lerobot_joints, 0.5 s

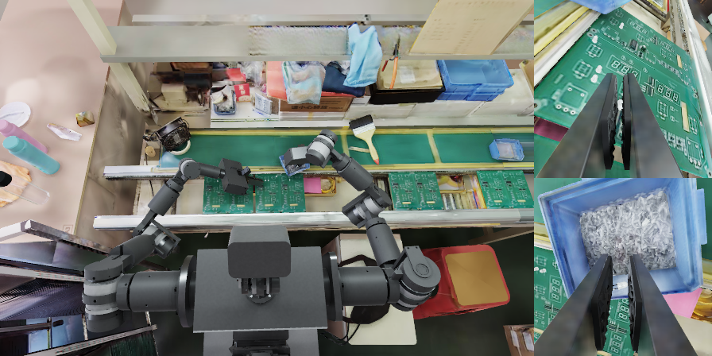R joints 158 -93 37 69 52 -99 -134, 480 -158 182, 15 20 -97, 19 -97 -17, 9. L joints -115 -94 127 -80 -61 67 28, 418 -2 138, -4 -87 -50, -87 -22 44, 3. Camera -28 -3 1302, 37 -3 -93, -2 -100 2
{"right_j1.pos": 158.1, "right_j2.pos": -92.8, "right_j3.pos": 36.8, "right_j4.pos": 68.6, "right_j5.pos": 52.2, "right_j6.pos": -98.9, "right_j7.pos": -134.4, "right_grip.pos": 11, "left_j1.pos": -114.7, "left_j2.pos": -94.4, "left_j3.pos": 127.4, "left_j4.pos": -80.1, "left_j5.pos": -61.4, "left_j6.pos": 66.9, "left_j7.pos": 28.2, "left_grip.pos": 3}

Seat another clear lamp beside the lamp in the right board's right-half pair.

{"right_j1.pos": 148.0, "right_j2.pos": -98.3, "right_j3.pos": 50.2, "right_j4.pos": 74.6, "right_j5.pos": 46.8, "right_j6.pos": -110.5, "right_j7.pos": -80.5, "right_grip.pos": 8, "left_j1.pos": -119.8, "left_j2.pos": -91.7, "left_j3.pos": 124.7, "left_j4.pos": -87.6, "left_j5.pos": -55.1, "left_j6.pos": 82.5, "left_j7.pos": -38.2, "left_grip.pos": 0}
